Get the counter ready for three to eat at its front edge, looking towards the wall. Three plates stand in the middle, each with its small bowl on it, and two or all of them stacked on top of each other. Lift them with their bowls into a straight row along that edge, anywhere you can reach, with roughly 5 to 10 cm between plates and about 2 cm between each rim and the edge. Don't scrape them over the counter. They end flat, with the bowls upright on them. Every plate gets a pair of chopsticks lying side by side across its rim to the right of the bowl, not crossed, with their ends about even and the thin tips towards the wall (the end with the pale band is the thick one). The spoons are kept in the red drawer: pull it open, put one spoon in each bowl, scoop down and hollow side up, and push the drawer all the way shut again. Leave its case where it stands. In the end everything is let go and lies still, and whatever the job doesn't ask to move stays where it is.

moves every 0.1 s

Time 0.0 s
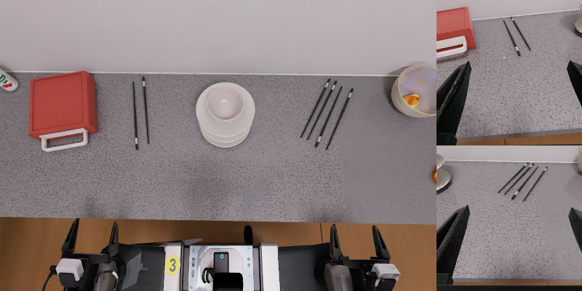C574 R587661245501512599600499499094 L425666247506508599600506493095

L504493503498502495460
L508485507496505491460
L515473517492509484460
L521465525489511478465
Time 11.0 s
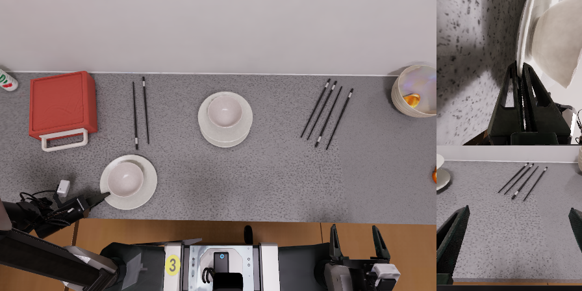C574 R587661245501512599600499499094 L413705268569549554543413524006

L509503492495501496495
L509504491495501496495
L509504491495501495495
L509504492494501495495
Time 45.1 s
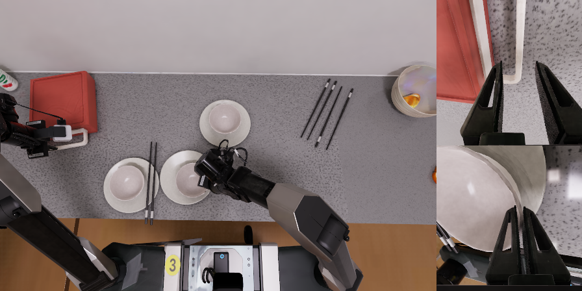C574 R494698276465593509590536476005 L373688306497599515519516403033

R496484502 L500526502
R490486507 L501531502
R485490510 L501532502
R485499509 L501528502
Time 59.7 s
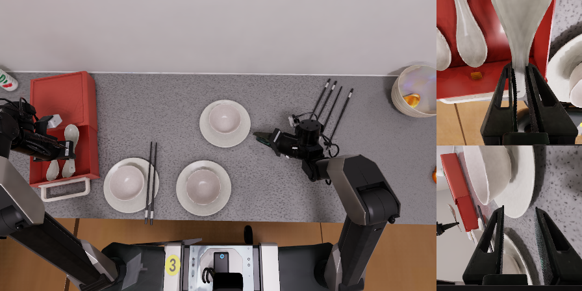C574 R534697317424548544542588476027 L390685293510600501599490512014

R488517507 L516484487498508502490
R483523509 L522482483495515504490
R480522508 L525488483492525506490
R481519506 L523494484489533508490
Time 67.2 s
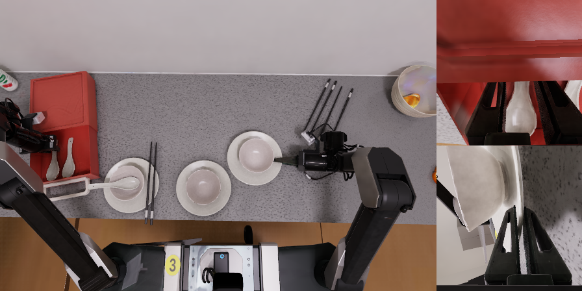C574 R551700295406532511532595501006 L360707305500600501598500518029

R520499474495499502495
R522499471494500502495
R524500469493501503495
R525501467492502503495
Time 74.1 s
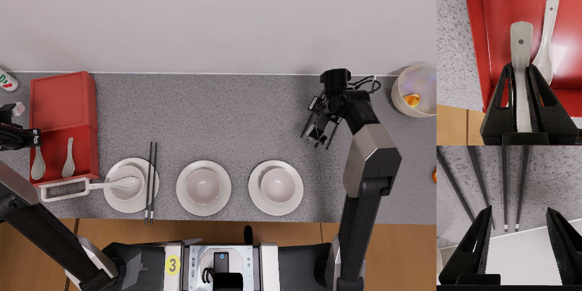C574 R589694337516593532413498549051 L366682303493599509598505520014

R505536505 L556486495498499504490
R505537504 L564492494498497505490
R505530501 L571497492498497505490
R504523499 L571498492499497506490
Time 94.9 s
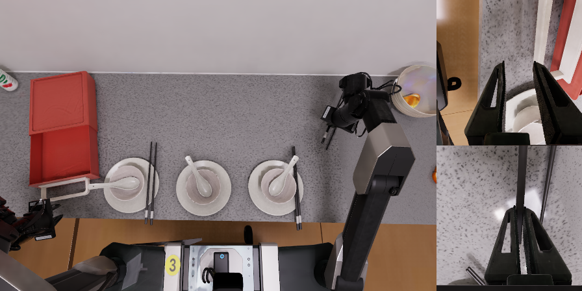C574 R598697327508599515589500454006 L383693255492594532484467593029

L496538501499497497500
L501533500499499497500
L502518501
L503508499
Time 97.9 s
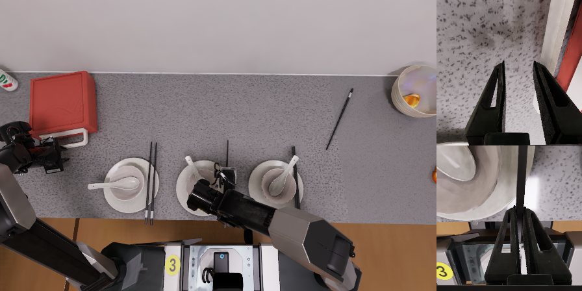C574 R508693261500599517600500497006 L374703301494595530481469593029

R494533487500497500495 L499500502
R497530494
R498524497
R496517498
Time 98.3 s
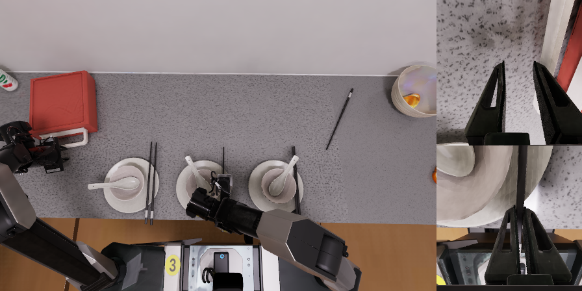C574 R506702259499598517600501499006 L374703301494595531481469593029

R496514498
R498509498
R499505498
R499502498
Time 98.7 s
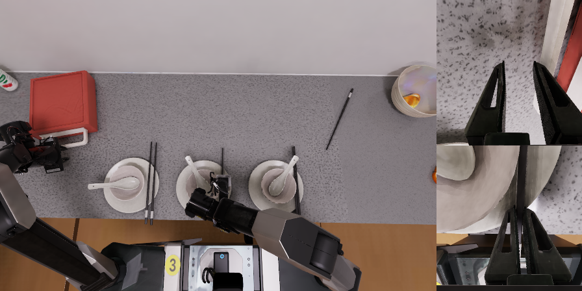C574 R506705259500599517600500499006 L374703302494595531481469593029

R499501498
R499501498
R499501499
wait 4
R499500500500500500514
R499500499500500500508
R500500499500500500505
hold
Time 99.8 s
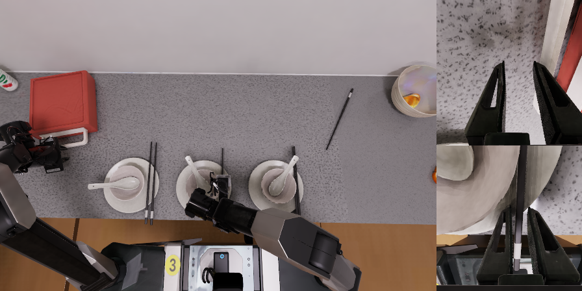C574 R506705259500599517600500499014 L374703302494595531481469593029

hold
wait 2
R500493500 L502498494
R500487500 L503496488
R499473501 L505486477
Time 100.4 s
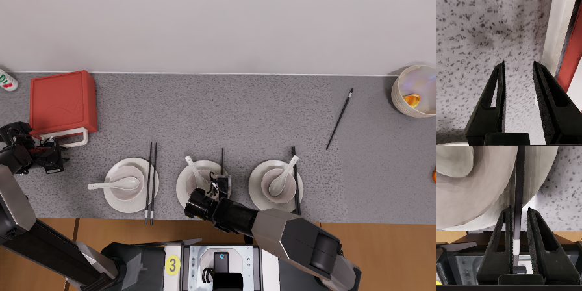C574 R506703258502599516600499499014 L374703300494595532482468593029

R499462501 L508478469
R501460507 L507466464
R506463512501502501500 L508459464
R518479527500505501500 L508458466
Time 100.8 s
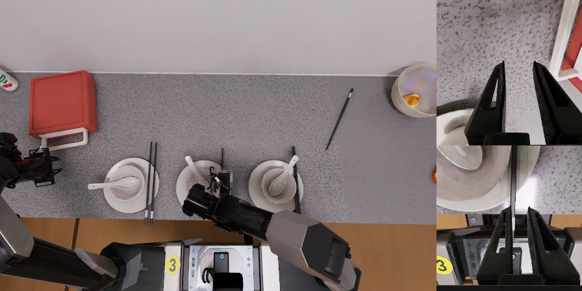C574 R507690260501599517600499499014 L377690289494595531482468593029

R528492540499507500500 L507460469
R541500552498509500500 L505469476
R548502556498511500500 L504477482
R554502557499512500500 L503488489
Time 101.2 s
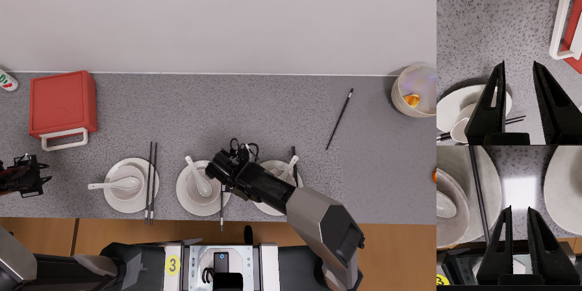C574 R520690277502599514600499491014 L378679281493595532482468593029

R556501556499512500500 L502496493
R559502553500512500500 L502500495
R561502551500512500500 L502501495
R564502547500511500500 L503501496
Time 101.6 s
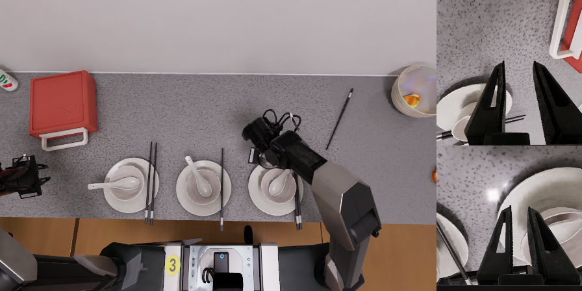C574 R541690296503599514598499481014 L378679281494595532482468593029

R565502546500511500500 L503501496
R568503542500511500500 L502500497
R569503539500511500500 L501500498
R572503534500512499500
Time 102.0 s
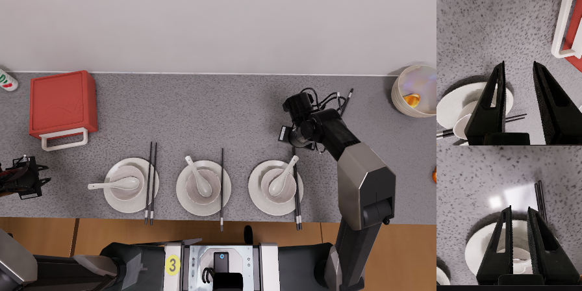C574 R564690310504599515596500471014 L378678280494595531482468593029

R573503532500511499500
R574504528500510500500
R575504526500511500500
R569504519500510499500
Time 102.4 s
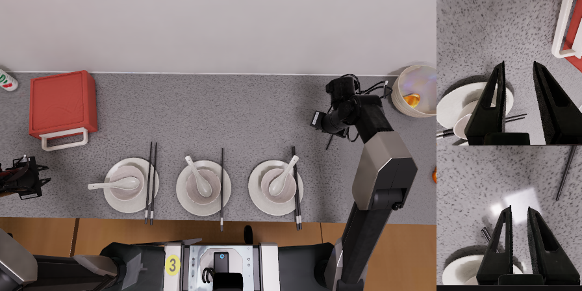C574 R589689321506599516592500461014 L378678280494595531482468593029

R563505515500509499500
R550505510500507500500
R542504508500506500500
R525504503499504500500
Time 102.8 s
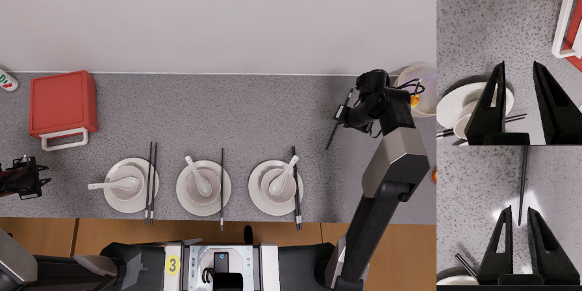C574 R606689325508598517589500454014 L378679280494595531482468593029

R512504500
R504503499
R502501499
hold
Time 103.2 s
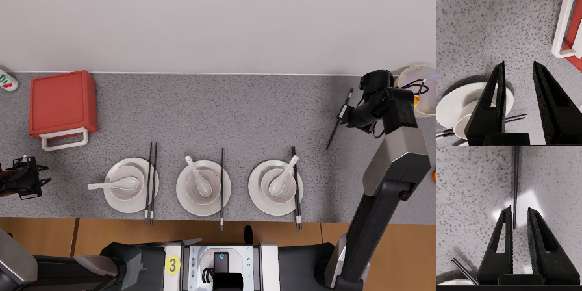C574 R607690325508598516588500453014 L378679280494595531482468593029

hold
R501506501500500500513
R502512503500500500513
R504523506499500500508
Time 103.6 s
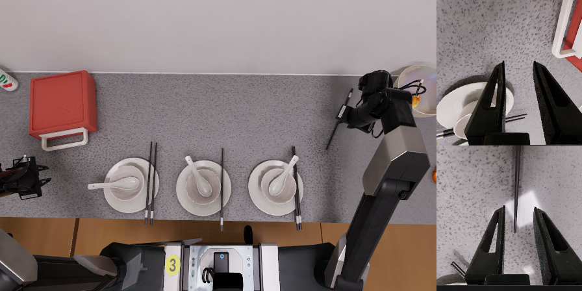C574 R608692326508598517588500453026 L378679280494595531482468593029

R505532507
R506537507
R506538506
R505530504
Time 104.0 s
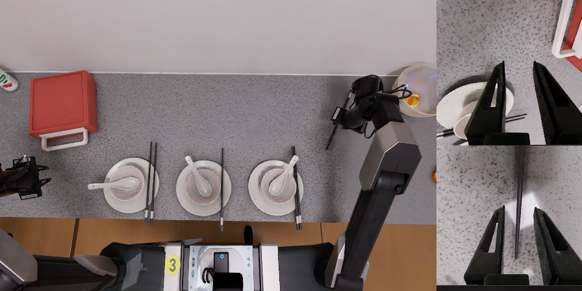C574 R609704329508598516589500453026 L378679280494595531482468593029

R503523501
R502517499
R501513499
R501508500
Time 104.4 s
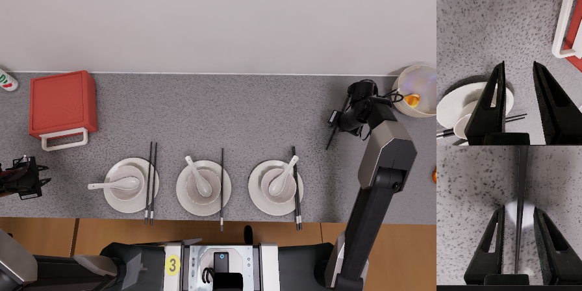C574 R609710329508598515588500453026 L378679280494595531482468593029

R501504500
hold
hold
hold
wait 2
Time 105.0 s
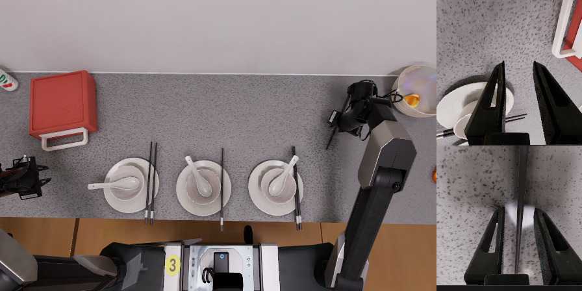C574 R610710329508598516588500453026 L378679280494595531482468593029

hold
hold
R500501499500500500474
R501502499500500500474
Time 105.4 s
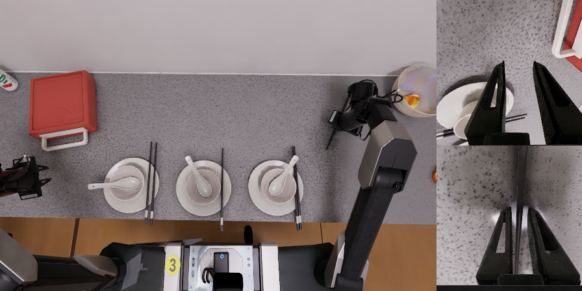C574 R610710329509598516588500453009 L378679280494595531482468593029

R500502498499500500486
R498502499
R498502499
R499502499
R499495499
R499488499
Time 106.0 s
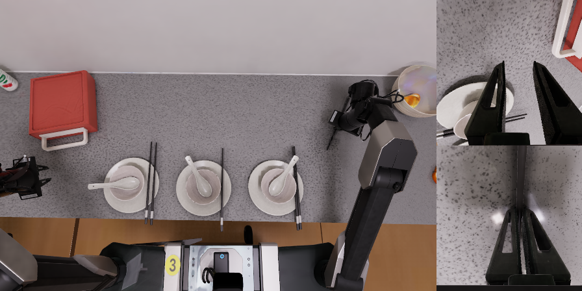C574 R610710329509599515588499453005 L378679280494595531482468593029

R498476496
R496465495
R496463496503500500496
R496462498505499500496
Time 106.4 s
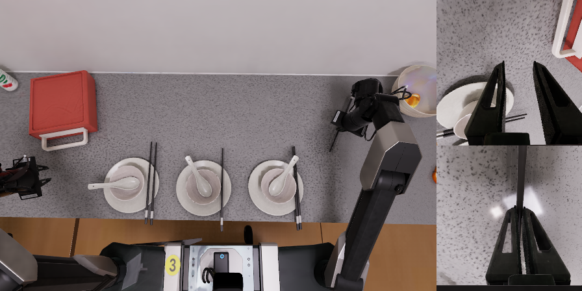C574 R609703326508599512588499453005 L378679280494595531482468593029

R497474500504499500496
R498483502503500499496
R499489503
R499492502
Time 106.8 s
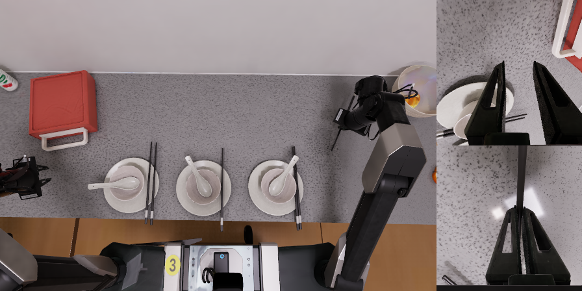C574 R609699325507599514588500453005 L378679280494595531482468593029

R499492502
R499493502
R499494502
R500495502
R500497501
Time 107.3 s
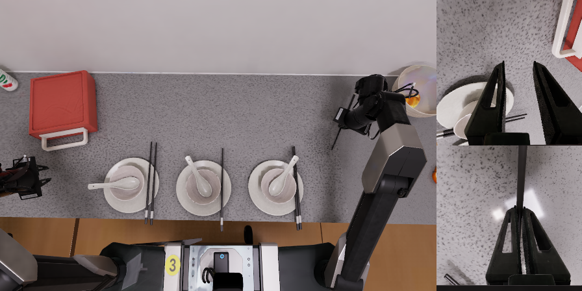C574 R608698326508599515588500453005 L378679280494595531482468593029

hold
hold
hold
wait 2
R495494498500496500496
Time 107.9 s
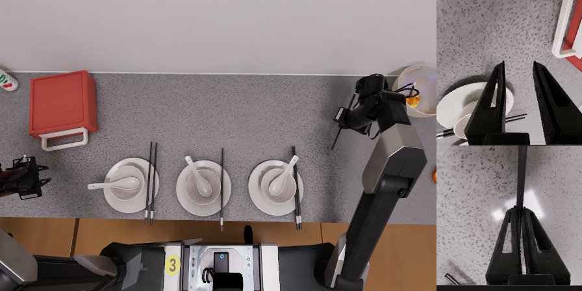C574 R608697326508599515589500454005 L378679280494595531482468593029

R490489496500493500496
R479475491500486500496
R471464488500480500496
R461462485501469500496
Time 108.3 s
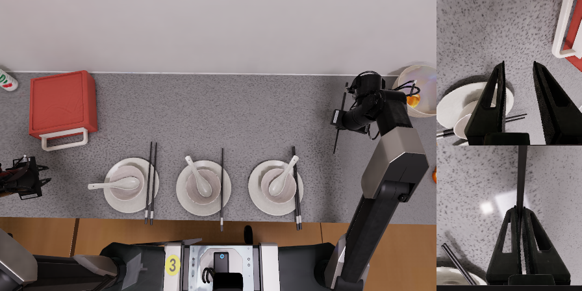C574 R601689322505599514597498475005 L378679280494595531482468593029

R455466485503461500496
R451476481502456501496
R450484479502452501496
R450489479502450500496
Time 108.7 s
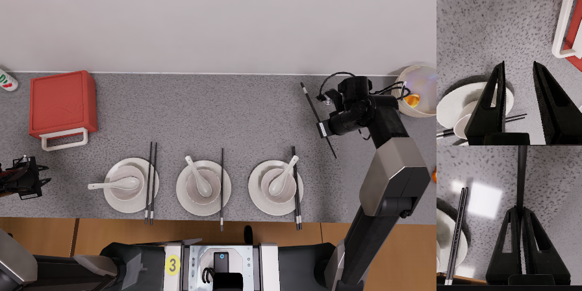C574 R583682315495599516592498538005 L378679280494595531482468593029

R450490479501450500496
R450491480501451501496
R450494479501451501496
R450497478501451500496
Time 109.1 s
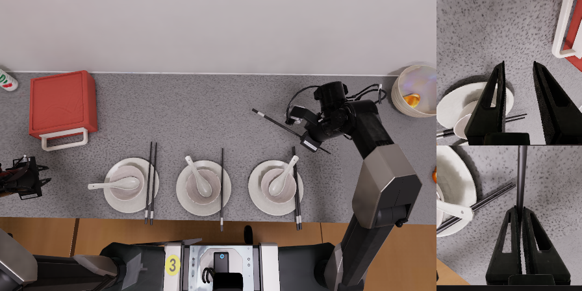C574 R565680308486598511546496589005 L378679280494595531482468593029

R450498477500450500496
R449499477500450501496
R449501479500450501496
R449506479501450501496
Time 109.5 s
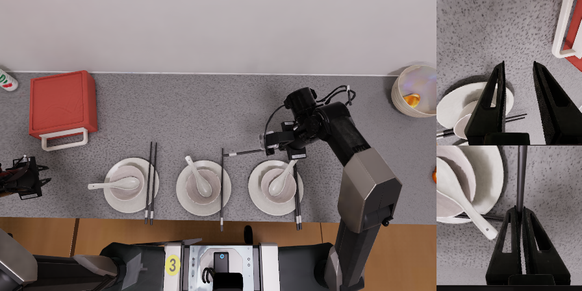C574 R547679300482598502477494597005 L378679280494595531482468593029

R448510478501450501496
R448514477501450501496
R447517477502450501496
R447520476503451501496
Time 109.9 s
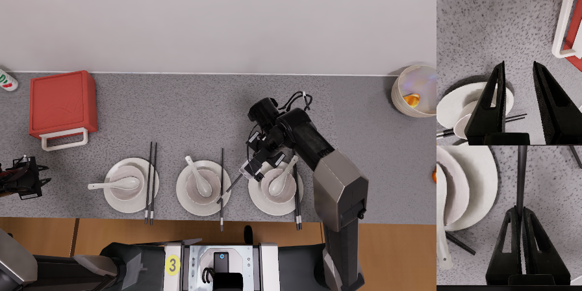C574 R529682293482598494420489559005 L378679280494595531482468593029

R448522476503451501496
R454523478502457500496
R460525481500464500496
R475535487497477497496
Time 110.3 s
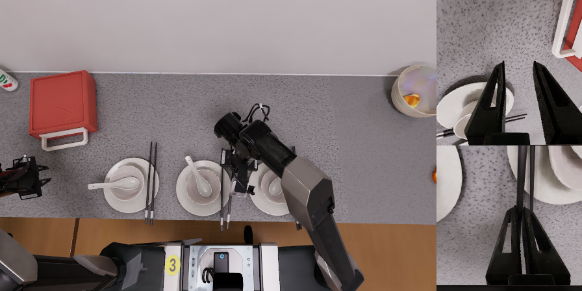C574 R513689286485598489401486508005 L378679280494595531482468593029

R486544492494488494496
R495541496494496494496
R499534498496499496496
R500524499498499498496
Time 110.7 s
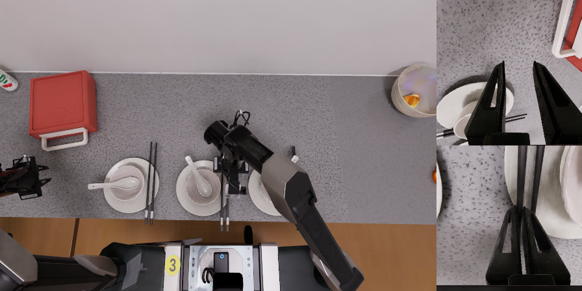C574 R511702285492598483400492501005 L378679280494595531482468593029

R501516499
R500508500
R501504500
hold
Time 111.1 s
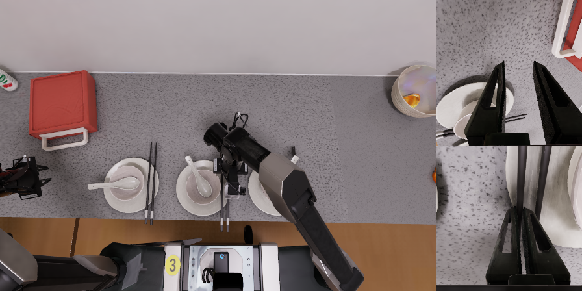C574 R511705284492598482400492501005 L378679280494595531482468593029

hold
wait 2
R500501501500500500514
R500501501500501500508
R500500501500501500505
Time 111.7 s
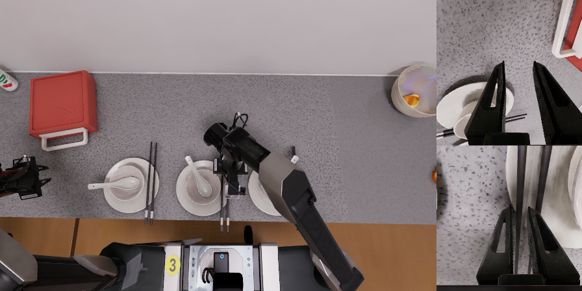C574 R510705284492598482400492501013 L378679280494595531482468593029

hold
hold
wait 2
R499494498
R499488496
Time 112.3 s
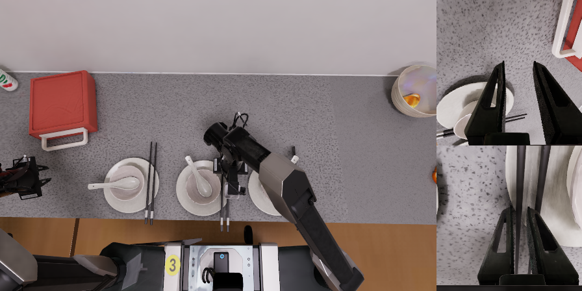C574 R511704284493598482400493502013 L378679280494595531482468593029

R499474497502499502500
R498464498504499505500
R504458500507502506500
R513458500508504507500
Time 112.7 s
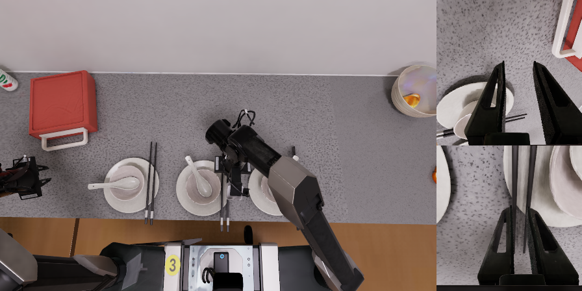C574 R511694284488598487401488502013 L378679280494595531482468593029

R533467499507510505500
R551475501507516503500
R567479501507521501500
R573480501508523501500
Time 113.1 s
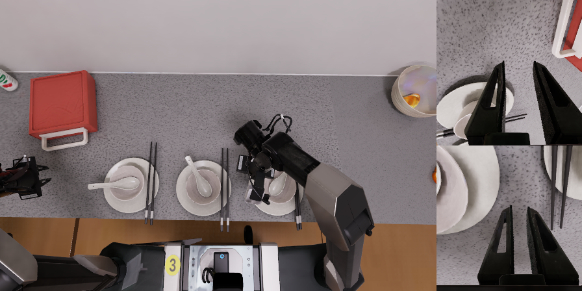C574 R529688283485599497403486522013 L378679280494595531482468593029

R576480501509523501500
R576481501509523500500
R576482501509524499500
R576483501509525499500
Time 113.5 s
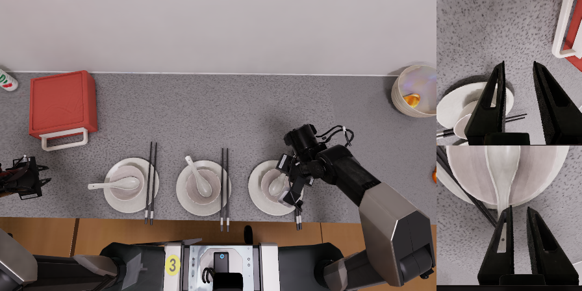C574 R556683283487599510413484547013 L378679280494595531482468593029

R576484500509525499500
R576485500509525498500
R576487499508524496500
R577488499508525496500
